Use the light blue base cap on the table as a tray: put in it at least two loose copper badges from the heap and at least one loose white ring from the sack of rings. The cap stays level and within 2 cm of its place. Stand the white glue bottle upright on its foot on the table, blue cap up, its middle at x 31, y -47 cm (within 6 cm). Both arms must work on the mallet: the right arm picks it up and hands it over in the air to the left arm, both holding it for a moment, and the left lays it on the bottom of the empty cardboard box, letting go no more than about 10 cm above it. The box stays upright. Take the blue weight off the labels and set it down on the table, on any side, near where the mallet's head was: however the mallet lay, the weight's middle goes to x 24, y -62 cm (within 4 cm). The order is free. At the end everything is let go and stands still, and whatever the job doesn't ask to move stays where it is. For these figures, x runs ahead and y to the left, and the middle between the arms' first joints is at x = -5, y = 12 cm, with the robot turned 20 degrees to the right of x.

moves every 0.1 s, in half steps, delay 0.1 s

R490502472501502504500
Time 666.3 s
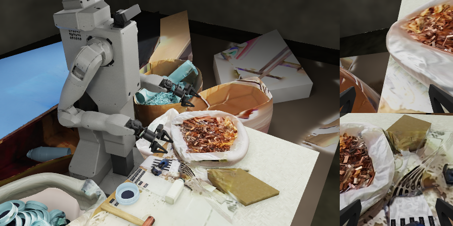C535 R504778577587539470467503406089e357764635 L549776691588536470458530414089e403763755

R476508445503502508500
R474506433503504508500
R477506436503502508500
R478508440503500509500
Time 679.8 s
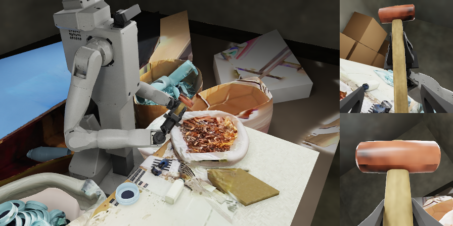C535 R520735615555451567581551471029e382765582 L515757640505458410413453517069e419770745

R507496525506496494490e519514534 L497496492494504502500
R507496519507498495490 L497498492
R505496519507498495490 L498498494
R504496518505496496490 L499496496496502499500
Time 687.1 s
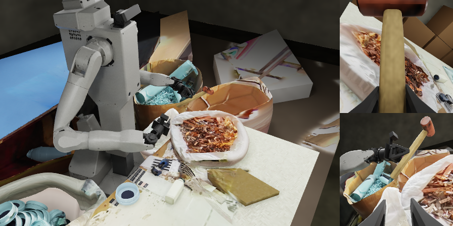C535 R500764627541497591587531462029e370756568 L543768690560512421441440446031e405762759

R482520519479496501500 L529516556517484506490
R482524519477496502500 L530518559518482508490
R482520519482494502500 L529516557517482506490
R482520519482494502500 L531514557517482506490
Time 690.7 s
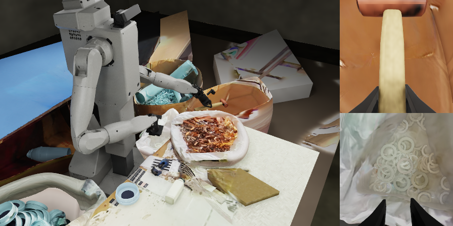C535 R483826663512588545596501473029e391763574 L584840773560578517529499404031e447765762

R510552526494498502500 L515562535504496505490
R503554526495496504500 L514562531502496506490
R507552525495496504500 L515560529501498504490
R513546519494496502500 L514562531503498503490
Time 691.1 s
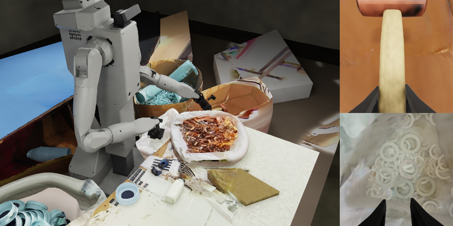C535 R483837668508590542597503476029e394766581 L585854776556581517531498405031e455765759

R515540518 L512558534504496505490
R512534515496496501500e509512535 L514548531504496505490
R505528513e503510533 L515534524
R501518515 L515524522
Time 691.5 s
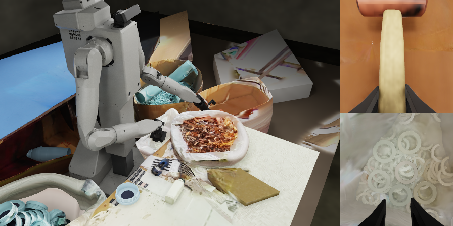C535 R487845670507592539597502478029e398769586 L586867779553583517533499405031e465764755

R496514512 L511520524503498501490
R496512508498498501500 L506518523
R498510505 L508514521
R499508504 L509508518
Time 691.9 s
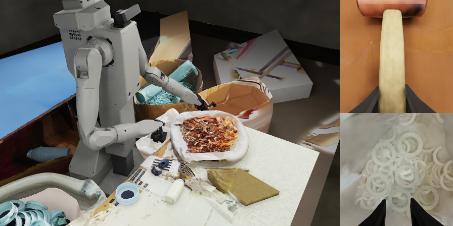C535 R486847672506592539598503478029e398769589 L587872780552584517533499406031e471763753

R501506504 L507508519504500501490
R501506504e494504517 L505508519
R501508502e494506517 L505508519503498503490
R499506504 L504506518
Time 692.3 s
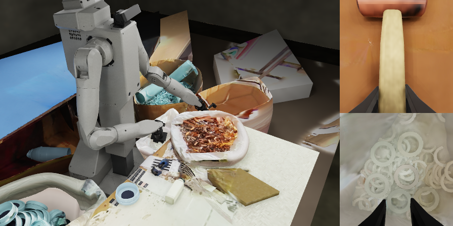C535 R488848672507592538598502478029e399770591 L587875780552584517533499406031e475762751

R492506507 L504502516
R493504505 L497502516
R497502503 L495500515
R497500503 L495500515
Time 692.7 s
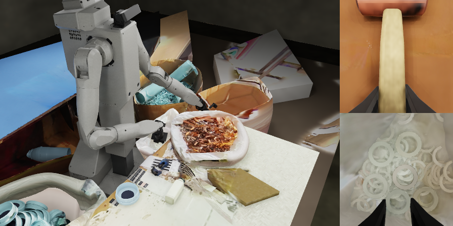C535 R488849672507592538598502478029e398770592 L588875781551584518534499406031e478761750

R497502503 L495500515
L495502515
L497500514
L498500511
L498500507
hold
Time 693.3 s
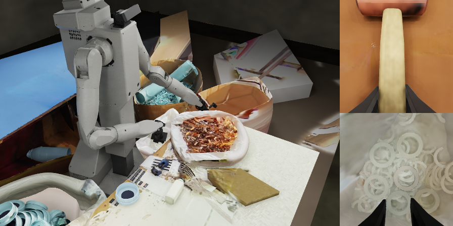C535 R487849673506592538598502478029e398770592 L588875782551584518534500406031e478761751

hold
hold
R521520505498500501495 L500500500500500500530
R540542511498500501495 L500500500500500500530
R550548516 L500500500500500500526
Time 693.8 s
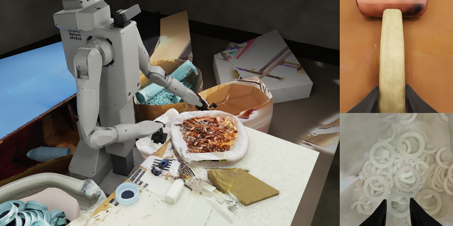C535 R488853673505592538598504479026e400771594 L588875783551584519534501406043e478761751

R547550513 L499502498500500500507
R534560507 L497502497
R522570503 L499502496
R511544502 L497504497
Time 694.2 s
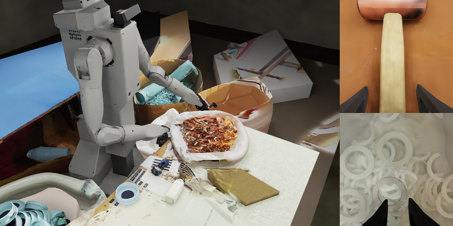C535 R496864675506592538598502479025e407772602 L589875783551584519534501406059e478761751

R505524502 L497504499
R508516504
R505512502502500499476
R504504499500500500476
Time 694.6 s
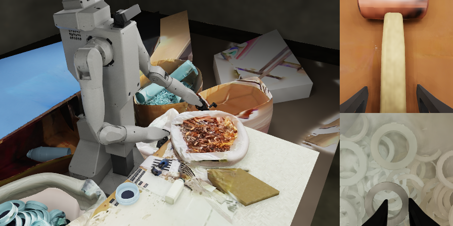C535 R495870676505592538598503480017e409773605 L588875783551584519534501406059e478761751

R506502494500502500490
R505502492498502501494
R504502492497500499494
R504502492497500499494
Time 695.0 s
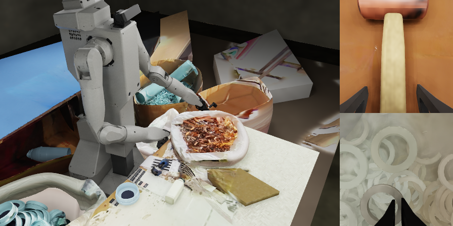C535 R496870677505592539598504479007e409773605 L588875783551584519534501406059e478761751

R503480490
R501464491
R498460494
R496468495
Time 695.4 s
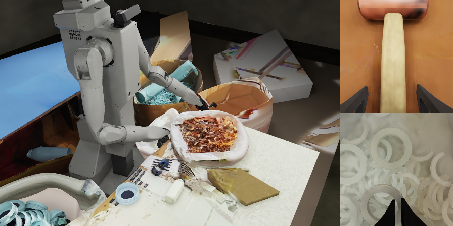C535 R497866676506592538598503479007e409772604 L588875783551584519534501406059e478761751

R494474496
R497480497
R497484499
R496484499
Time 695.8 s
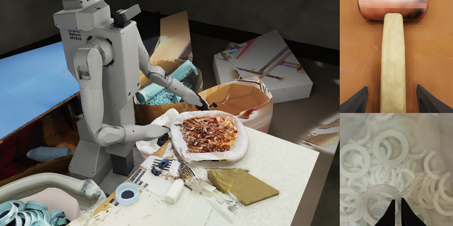C535 R497862674506592538598502479007e408772601 L588875783551584519534501406059e478761751

R496482499
R496482499
R496484499
R496490499
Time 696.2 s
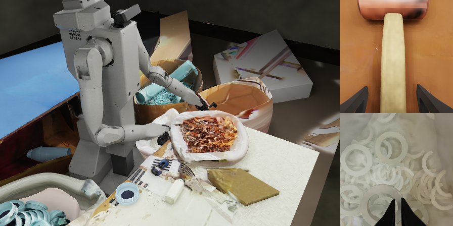C535 R497859674506592538598502479007e407772599 L588875783551584519534501406059e478761751

R496496501
R496498501
R496498501
R496498501
R495498504
R497498503
hold
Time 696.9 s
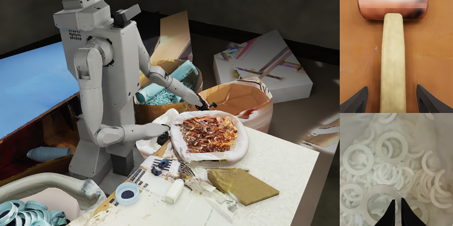C535 R496858674506592538598502479007e406771598 L588875783551584519534501406059e478761751

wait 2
R487466492504500499494 L492478496
R475432484 L485458495
R468424476506498498494 L481458494
R471432474 L468476501
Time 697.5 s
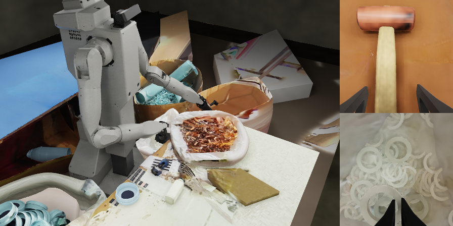C535 R493849673506591540598502480007e403771594 L590868781553583519534500406059e472763753

R474436475506500498494 L471480502
R482454485 L485482499
R480454486504500499494 L486480497
R477446483504498499494 L488474496
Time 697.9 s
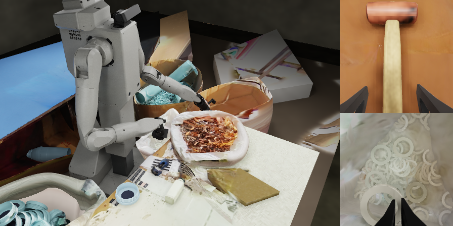C535 R489838669508590542598501480007e396768585 L585864781552583519534501406059e463764757

R474430486506498498494e461488474 L490468495
R481454483e467492486 L485484499
R481458483504500499494 L481484501
R472448482 L480478499
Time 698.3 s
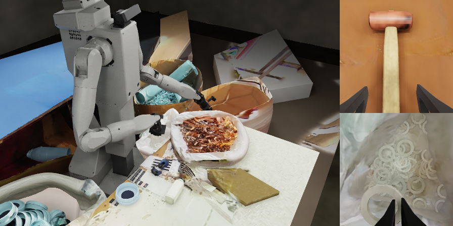C535 R485826666509589545598500481007e391766580 L585858781552583519534501406059e459765759

R475434473506498498494 L483470495
R487454477 L487482494
R488460472e476488481 L485484495
R485452465502500499494e473484478 L483478495
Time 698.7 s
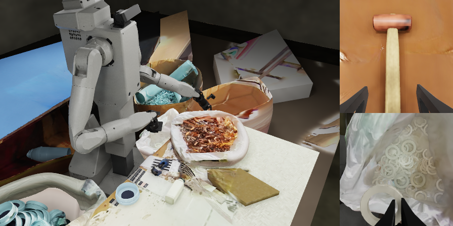C535 R481816661509588547598500482007e387763574 L583853780552583519534501406059e454765761

R483440464503498497494 L482472496
R485460471 L484482497
R493466462502498499494 L483482495
R496458453 L483476494
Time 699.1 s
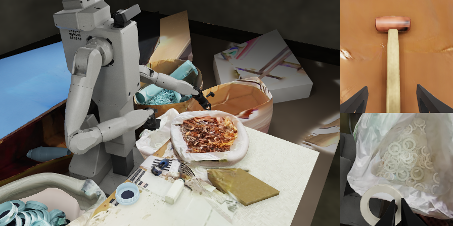C535 R478806655509587548599499483007e383759569 L581848780552583519534501406059e450765762

R495448446e479476467 L481470494
R497456439500498500494e479474467 L478464493
R495462444 L476458492
R496464442502496499494 L481476494
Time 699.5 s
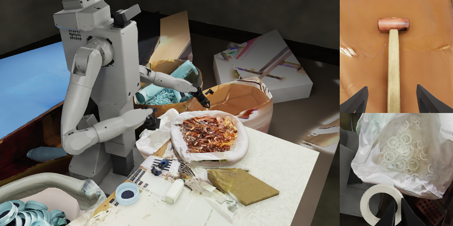C535 R479797643509587549599499483007e380755562 L578840779552583520534501406059e446765763

R502466435 L490496495
R504470430 L492506501
R501470434498498501494 L496504499e500492517
R499468434 L496504499e501492519
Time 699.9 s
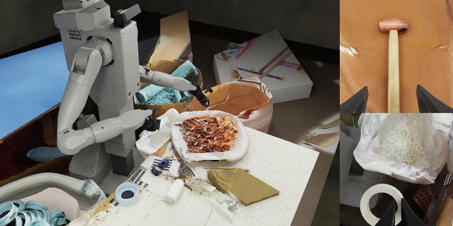C535 R479790631509586550599499485007e378748554 L577838778552583519534500406059e443765764

R499472432500496500494 L495502504
R498474430 L497498510
R494478432
R492482431497500503494 L499502496
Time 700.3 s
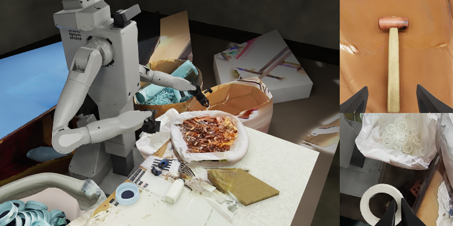C535 R480783617508586550599498487007e376740546 L576838778552583519534501406059e443764765

R491484429 Le502492516
R491484429 Le502492518
R488490426496502501494 L501498504
R483496425 L501498504
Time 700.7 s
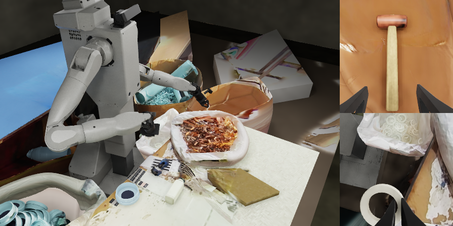C535 R478779604508587549599498487007e372731540 L576839777552584519534500406059e443764767

R482496428497502503494
R482498426
R482498426496504501494
R478502427496504501494 Le502492516
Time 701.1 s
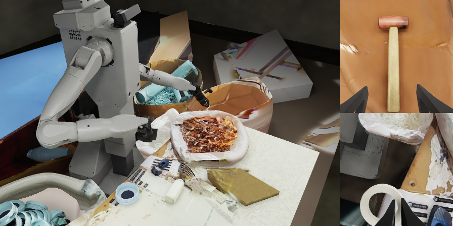C535 R476777589508588547599498486007e367721534 L576839778552583519534501406059e443763767

R474506429497504503494e472448482 Le502492516
R472510429496504506494e475450484 L499498504
R473510431497504503494
R472512436497504503494 L499502496
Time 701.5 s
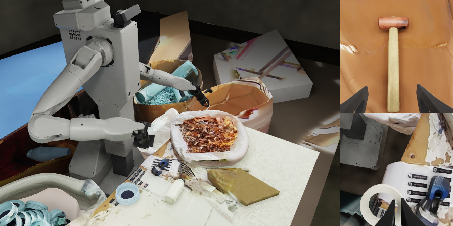C535 R473776574509589544599498483007e362711530 L576838778552583519534501406059e444763769

R477510455 L499502496
R476512458498502505494
R484508474
R483508459499504503494 Le503492514
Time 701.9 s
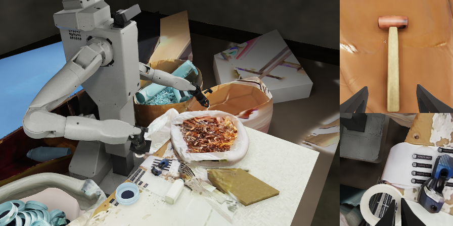C535 R469777565509590542598499481007e359703528 L576839778552583519534501406059e444763769

R479510442498506501494 Le503492514
R471512427496506501494 L501498504
R463520428498506505494
R463520433498506505494
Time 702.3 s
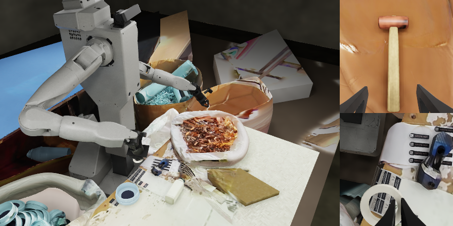C535 R467777553510591539598498479007e355701529 L576839778552583519534501406059e444762771

R467516433499506503494e469534531
R474512433498506501494e471540532
R477514432497508499494
R479510431498508501494
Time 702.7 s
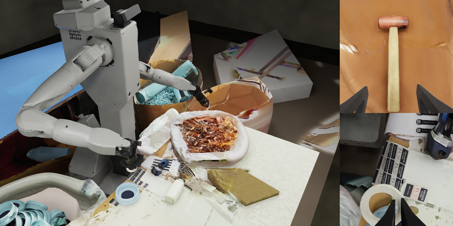C535 R460780539510592537597500476007e350705534 L576839778552583519534501406059e444762771

R480506427496506501494
R478524434496506501494e493534522 Le502494512
R476538439e496540523 Le502494512
R485540446499506498494
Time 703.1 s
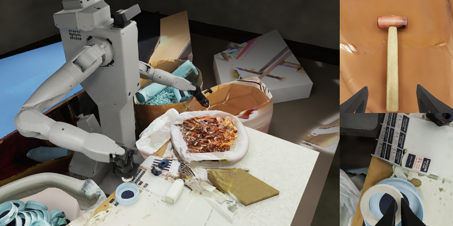C535 R456782525509594534596500473007e349708536 L576839777552584519534500406059e444761772

R490544461
R497542475
R501536485
R502526487e508516504
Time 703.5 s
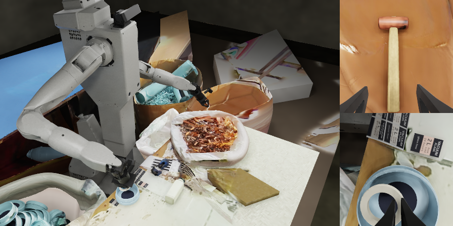C535 R453792519510594534596501471007e349712538 L576838778552583519534501406059e444761772

R503520486e506516504
R505518490
R502518493
R501510496
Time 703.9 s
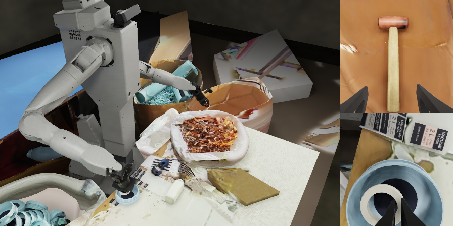C535 R453796517510594533596500471007e351714538 L576839778552583519534501406059e444761772

R502508495
R502512495
R502516495
R501514496 Le502494510
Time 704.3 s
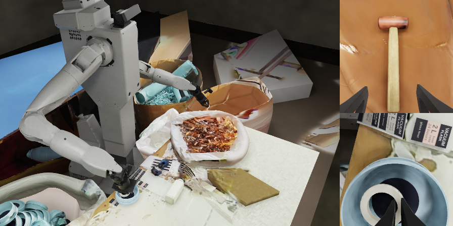C535 R453799517510594533596500471007e351715538 L576839778552583519534501406059e444761772

R502506495499502498515 Le502494510
R503502497499502498515
R502500499502500499512
hold
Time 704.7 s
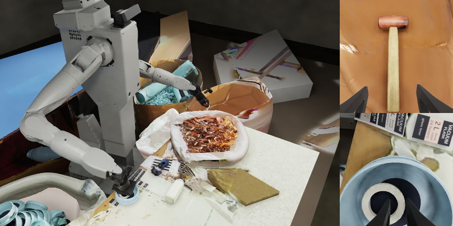C535 R453800516510594533596500471019e352715538 L576839778552583519534500406059e445760773

R503500497
hold
hold
hold
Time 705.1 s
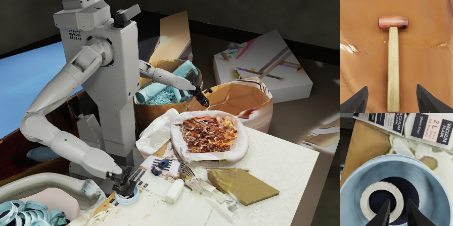C535 R453800516510594533596500471020e351715538 L576839778552583519534501406059e445760773

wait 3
R500464500
R501426502
R516412520499502498507
R526422542502502499507
R536456559506502500500
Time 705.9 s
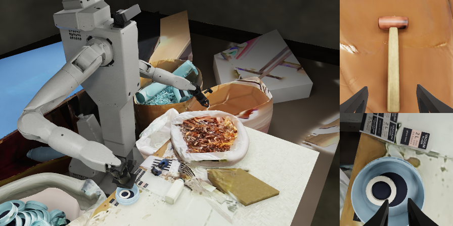C535 R456785517513594533595498469024e350712537 L576839778552583519534501406059e445760774

R544482556506504498500
R545492554506506498500
R553486551505506496500
R558488553505504496500
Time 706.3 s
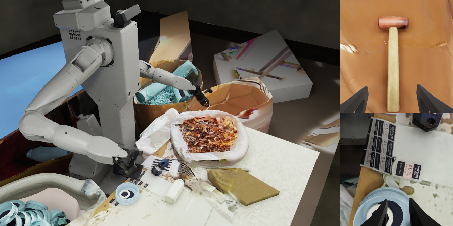C535 R463783529513592538594500466026e352713536 L576839778552583519534501406059e445760774

R557490552505504496500
R558488549502504495500
R558486549502504495500
R559488551502504495500
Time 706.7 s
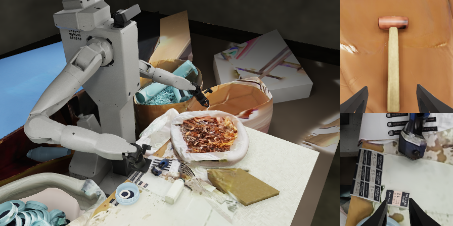C535 R473782540516590540593501463026e359716535 L576839778552583519534501406059e445760774

R557490552
R558490553501502497500
R559488551
R561486550
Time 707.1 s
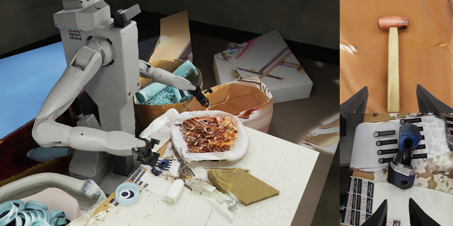C535 R483782551517589542592501461026e366722535 L576839778552583519534501406059e445760774

R560486553
R558488553
R558490553501498497500
R558490553
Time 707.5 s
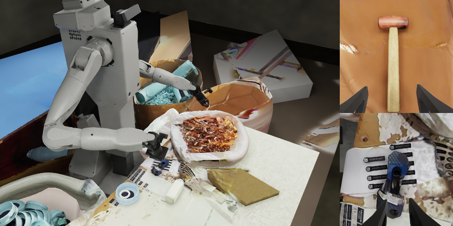C535 R493782562517589542592501461026e376730537 L576839778552583519534501406059e445760774

R560490553499498498500
R559490551498498501500
R559490551
R559488551497498499500
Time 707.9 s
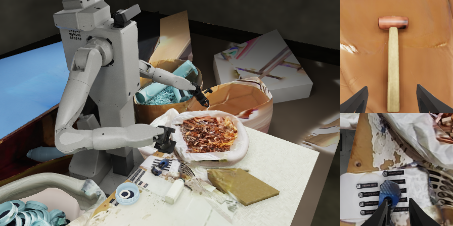C535 R503782573515590542593502463026e387737541 L576839778552583519534501406059e445760774

R556492554
R558492553498498501500e569514509
R557492552496498501500e571508508
R558490549496496499500
